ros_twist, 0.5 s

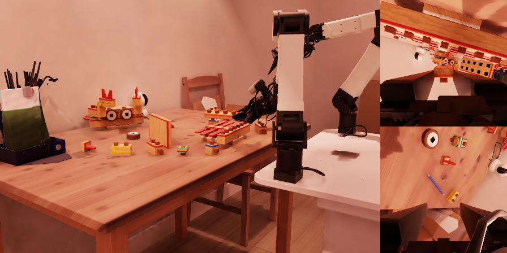R 306 -322 215, 69 9 -71, 61 45 65, 47. L 302 2 101, 94 1 -35, -11 96 -27, 31. Camera -296 1139 334, 56 -80 -21, -82 -58 0

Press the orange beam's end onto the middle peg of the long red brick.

right_twist: {linear: {x: 0.000, y: 0.000, z: -0.001}, angular: {x: 0.00, y: 0.00, z: 0.00}}
right_gripper: {position: 0.048}
left_twist: {linear: {x: 0.006, y: -0.015, z: -0.020}, angular: {x: 0.34, y: 0.02, z: -0.06}}
left_gripper: {position: 0.019}
